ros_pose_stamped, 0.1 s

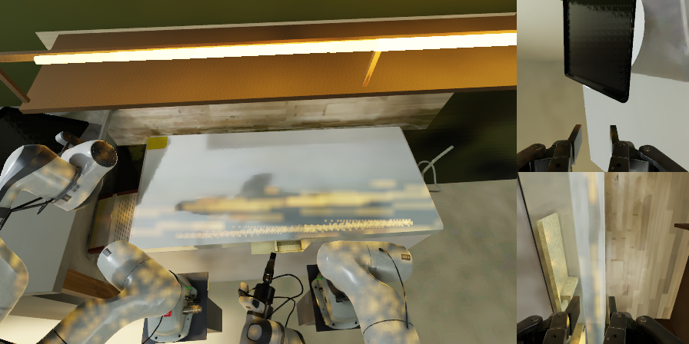R 111 -79 31, 95 -32 -6, 6 -1 100, 35. L 309 640 418, 19 83 -53, -12 -51 -85, 34. Camera -172 -8 1152, 52 -3 -85, -6 -100 0
right_pose: {position: {x: 0.1110, y: -0.0789, z: 0.0308}, orientation: {x: 0.588, y: 0.428, z: 0.396, w: 0.561}}
right_gripper: {position: 0.0348}
left_pose: {position: {x: 0.3095, y: 0.6404, z: 0.4178}, orientation: {x: -0.868, y: 0.099, z: -0.052, w: 0.485}}
left_gripper: {position: 0.0336}

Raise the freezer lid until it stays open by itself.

right_pose: {position: {x: 0.1125, y: -0.0793, z: -0.0218}, orientation: {x: 0.597, y: 0.425, z: 0.394, w: 0.556}}
right_gripper: {position: 0.0164}
left_pose: {position: {x: 0.3093, y: 0.6404, z: 0.4178}, orientation: {x: -0.867, y: 0.098, z: -0.052, w: 0.485}}
left_gripper: {position: 0.0341}
